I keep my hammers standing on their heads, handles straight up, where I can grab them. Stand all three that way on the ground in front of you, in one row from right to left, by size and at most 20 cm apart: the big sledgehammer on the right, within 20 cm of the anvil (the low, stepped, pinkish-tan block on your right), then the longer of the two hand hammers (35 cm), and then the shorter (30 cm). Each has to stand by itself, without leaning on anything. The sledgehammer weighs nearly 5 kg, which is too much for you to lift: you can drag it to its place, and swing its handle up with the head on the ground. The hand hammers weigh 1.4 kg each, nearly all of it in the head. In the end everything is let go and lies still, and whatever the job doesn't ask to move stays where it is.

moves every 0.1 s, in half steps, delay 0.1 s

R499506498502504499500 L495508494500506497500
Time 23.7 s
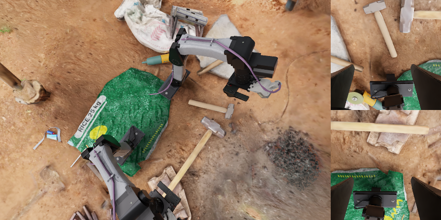C580 R500688192540588474443502418087 L584686309537588470440498420087

R496514495505510496500 L490516487502510496500
R494526492508520491500 L479532473504522489500
R489532488509530486500 L469538463505532484500
R484534492513536480500 L460544460507540480500
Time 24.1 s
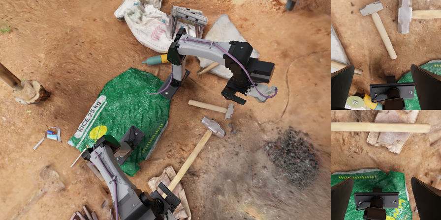C580 R499695189538588473435505424087 L581693303537587466431500427087

R485534496514540479500 L458548461512542479500
R491522502512530483500 L470534477511532484500
R493524500514530482500 L475536476511530482500
R494530495514534479500 L476542468510534477500
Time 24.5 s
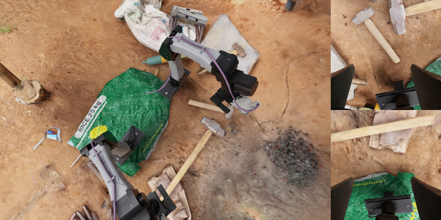C580 R497700188539588472425513435087 L577700297537585462421507440087

R493522498511528482500 L475534476510528483500
R494524499513530480500 L475536476510530483500
R494526495512532479500 L477540470509534478500
R494520499511528482500 L478534477510528483500
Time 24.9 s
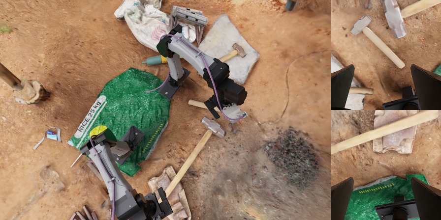C580 R495707186541586470416522450087 L572708290536583458412516455087

R494524499514530482500 L476536478511530482500
R495528494513534480500 L477540467509534478500
R495520496510528483500 L479532476507528482500
R495522496511530482500 L478536477508530481500
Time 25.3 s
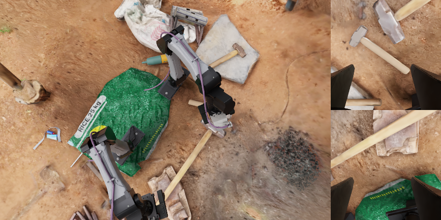C580 R493714185540586469411529465087 L567716284534583455407523472087

R494526492512534479500 L476540468508534477500
R494520495511528482500 L479532476508528481500
R495524496514530482500 L479538476511530482500
R496528491513532480500 L479540466509534478500
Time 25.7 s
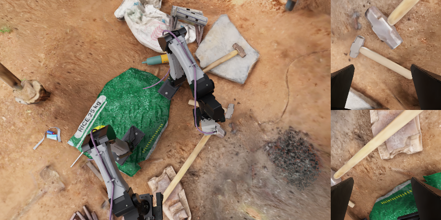C580 R492720183541585467409538483087 L562723278533580451406533490087

R496522495510528483500 L481536474510528483500
R495524496512530483500 L479546476511530482500
R494526492510534480500 L479550466510534480500
R495518494510528483500 L479544476511530484500
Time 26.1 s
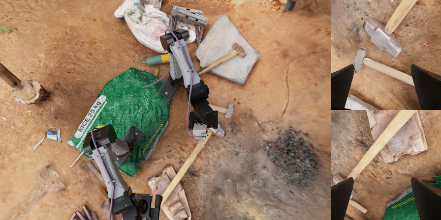C580 R490726182541584465410543498087 L558729272531579447408539504087

R494524495512530483500 L478548474512532483500
R496526488512534479500 L475548464509536478500
R494522492510528483500 L478542471510530483500
R494524495512530483500 L476550475514530482500
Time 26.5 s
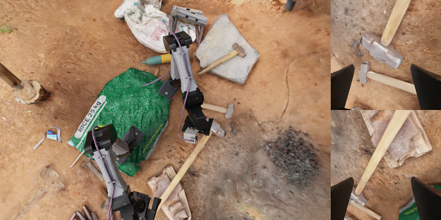C580 R488732181541584464414548515087 L553737267527579445413545522087

R496526488511532482500 L478550464510532480500
R496524491511528484500 L480544470510530483500
R497532490512528483500 L483552470512526483500
R500540483512528483500 L486552458508526484500
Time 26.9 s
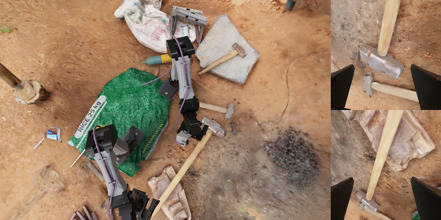C580 R488737179541582461420553529087 L550744260525578443421550535087

R496548485515530484500 L483558455508526484500
R504560482515526486500 L487564457510520487500
R511564474513522488500 L493562450509516488500
R512562476513516490500 L498552451506510491500
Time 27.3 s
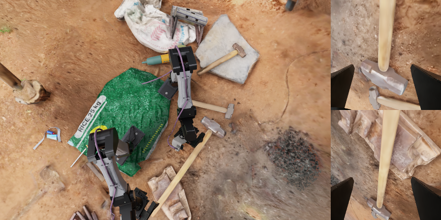C580 R488746174541581459428557541087 L547756253522580444428552545087

R511558482510512493500 L502534446501506492500
R512546483505508494500 L504514439495504494500
R512538486505504496500 L504508442495504494500
R510534490506504498500 L504508452495504494500
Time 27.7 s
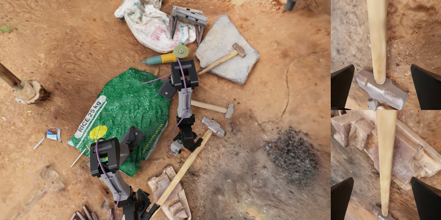C580 R490755171540582459432557546087 L547764247522581446429552548087

R508528491 L503506458495502494500
R505518494 L503498465495502494500
R506516495 L503494465495502496500
R506516495 L503494465495502496500
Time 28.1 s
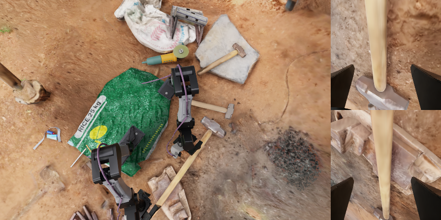C580 R490758169540582460433556548087 L547766244522581446430552549087

R506518495 L502496463494502495500
R508518497 L502498466495502496500
R508518497 L503500468495502496500
R506514498 L501494469495502496500
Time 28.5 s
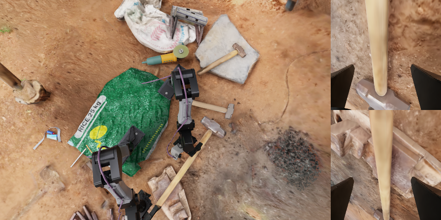C580 R491760168541582460433557548087 L548768242522581445430552549087

R506508501 L501490474495502496500
R506504501 L500488477495502496500
R506502501 L500488477495502496500
R504502499 L500488477495502496500
R503502500 L500488477495502496500
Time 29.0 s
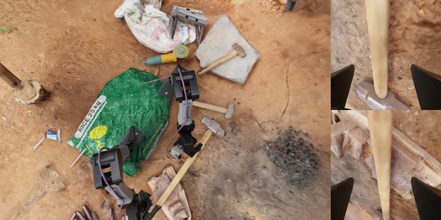C580 R491761168541582460433556548087 L548768241522580445430552548087

L501490484
L501494492
L502498496
hold
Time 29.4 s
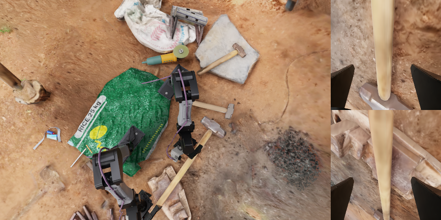C580 R492761168541582460433557548087 L548767239523579443431554548087

hold
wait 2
R505510494 L502510493
R508520487502500503500 L505518486
R513536480506500508486 L512536476500500500489
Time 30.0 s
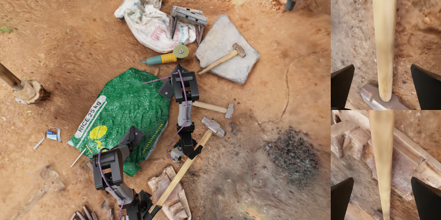C580 R492763168541583461433556548087 L548768237523579443431555548087

R516538465506502511486 L515546471500500500489
R520534447501504512483 L520552467501500502486
R521530439498504511491 L520554467502500503492
R516522445497504510491 L519542473501500502492
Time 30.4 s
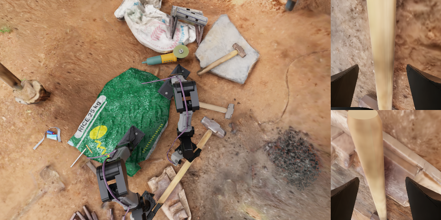C580 R495772166536588468429548552065 L549777231523579443432555549069

R512516453496504508500 L520532483
R507500462494504505500 L515518494
R504498472494504505500 L513508498
R500498480496502505460 L511502502500498503460
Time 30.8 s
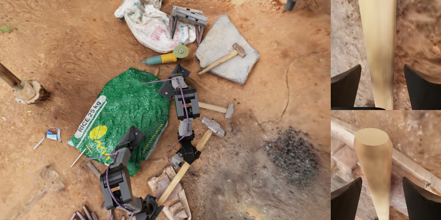C580 R497775162534588467429547552061 L550780228523579443433556549065

R501498482496502505460 L512502503500498503460
R501494482497502502460 L512504506501498504460
R494500485498502504466 L511504504500498503466
R494498485498502504466 L511504504500498503466
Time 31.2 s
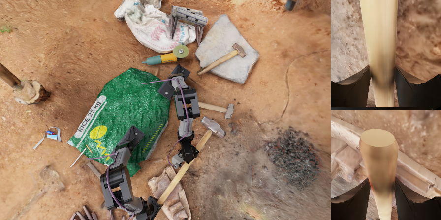C580 R498774162534588467429547552035 L550780228523579443433556549035

R495498486498502504466 L511502504500498503466
R494492489495502504490 L512500506
R492486493494504505490 L510498507498498504490
R490468500492504506490 L507490510496500505490
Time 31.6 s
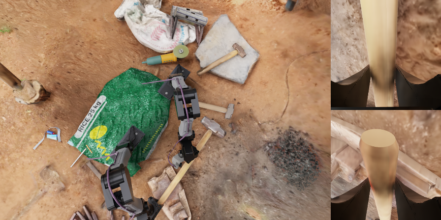C580 R498774161534588467428547552035 L550780228523579442432555549035

R488452504489506508490 L507484512495500506490
R486426511484506509490 L506474515492502509490
R486402515482506509490 L503464518489502508490
R487388520479506508490 L504458519487502510490
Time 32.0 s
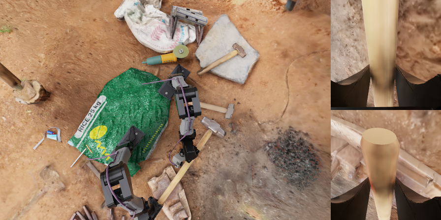C580 R497767163527589464426544551035 L550777229517577438430553547035

R488386524478506507490 L506458521487502510490
R487410520481506504490 L503468518490502507490
R487410520481506504490 L503468518490502507490
R488408524482506506490 L503468518489502508490
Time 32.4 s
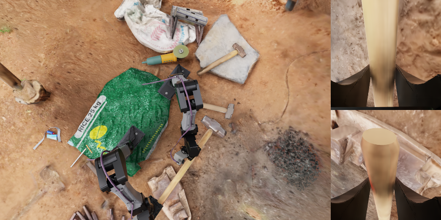C580 R496756167522588458425543550035 L550772230512574434428552546035

R490406520479506506490 L503468518489502508490
R488398517478506507490 L501464514489502508490
R488392514476506508490 L498462511486502508490
R489396508475506506490 L498464507486500508490
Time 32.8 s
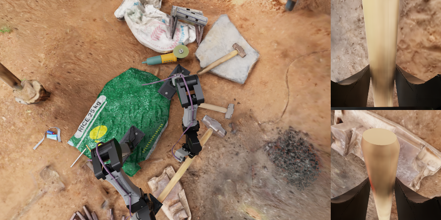C580 R495746172516588454424541551035 L550768233507571430426551545035

R484390502472506506490 L490462500484502509490
R478382501472506509490 L482458493486502511490
R478390497472504506490 L483462490487502510490
R469384489468504507490 L472460479484504512490
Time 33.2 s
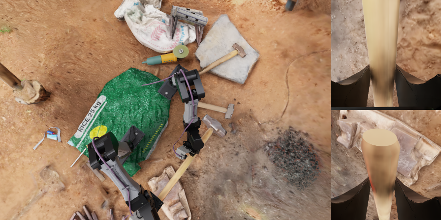C580 R495738175513587453423539551035 L550765234506569428425551543035

R457376483466504511490 L457456467481506514490
R445362471461504512490 L443450455478508517490
R437356460457506513490 L435448444477508520490
R439376459458506514490 L437454447479508518490
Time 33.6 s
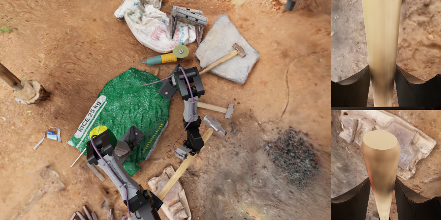C580 R494731178511588454423537551035 L549763234505567426424551541035

R429382449455506514490 L427456437479508518490
R500500500500500500490 L500500500500500500490
R500500500 L500500500500500500490
L496498498
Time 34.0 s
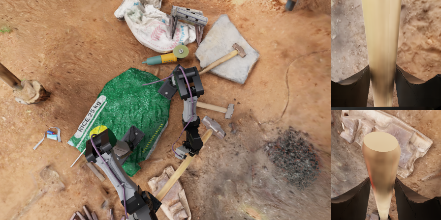C580 R493730177510588455423536552036 L548762233504567425425551541035

R498494497 L494498499
R498494497 L494496499
R498492497 L494496499
R498492497 L494496499
R497490502 L494494499497502502490
R496486505 L494494502497504502490
R492478513497502500490 L492490506492508506490
R490470523496504501490 L490486510489510508490
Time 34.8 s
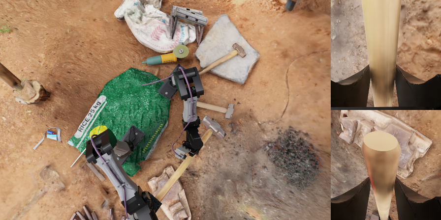C580 R493730177510589455423536552036 L548762233504566425425551541034

R487456532494506499490 L489482516486514511490
R486448541494506499490 L487478520482518513490
R485444546494506499490 L487476520481520514490
R486440548494506499490 L487474520480520517490
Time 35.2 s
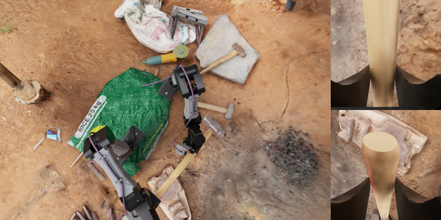C580 R490725184506589454424534556036 L547760236493559419426551544035

R487440550494506499490 L488474521480520517490
R490440550494504499490 L488474521479520518490
R489442548493504498490 L487474520479520516490
R489444548495504496490 L486476518482518516490
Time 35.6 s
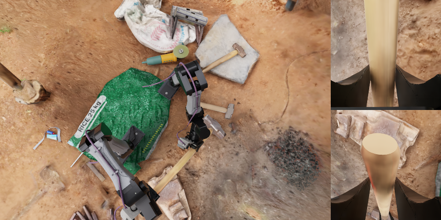C580 R489719190502588453426533559036 L547757238481550415426549545034

R489448541495502496490 L484476515484516515490
R488450534495502496490 L483478510485514514490
R485458524495500496490 L479482506488512511490
R482464516495500496490 L477484500490510510490
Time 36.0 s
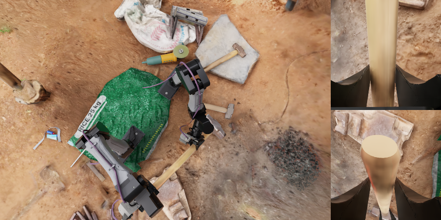C580 R488714195500589454427532561036 L546755240474543413426549547035

R480470507494498495490 L472486493493508508490
R480472503492496496490 L472488489495506506490
R476472498493496498490 L469488486495504506490
R472474496493496498490 L468488484495504506490
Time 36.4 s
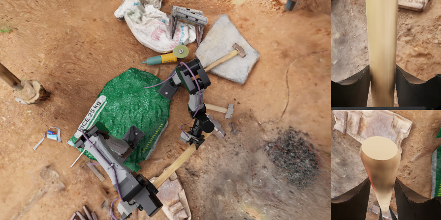C580 R488714196501589455428532561036 L546755241473541413426549546034

R470472493492496499490 L466488481498504507490
R466472491488496501490 L463488478498504507490
R464472489487498502490 L461486475498504507490
R462472486485498504490 L457486473498504507490
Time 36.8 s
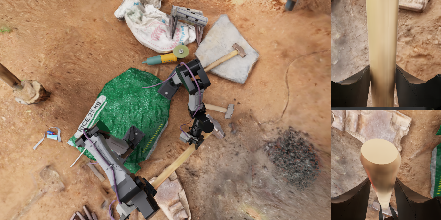C580 R487714196503591458428531562036 L545755240473541413426549546035

R461472485485498504490 L455486471496504508490
R458472484485498504490 L455486471496504508490
R458472484484498505490 L454486469496506508490
R460472483484498505490 L455486471496506508490
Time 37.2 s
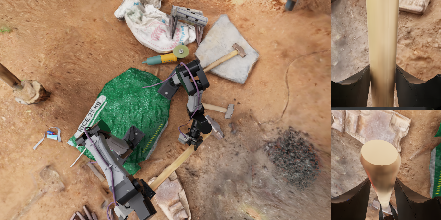C580 R485714195504591459428531562036 L543755239474541413426550545034

R460472483482498506490 L454486469497506510490
R458472481483498508490 L454486469497506510490
R458472481483498508490 L451486469497506510490
R457472480483500508490 L450486467497506510490
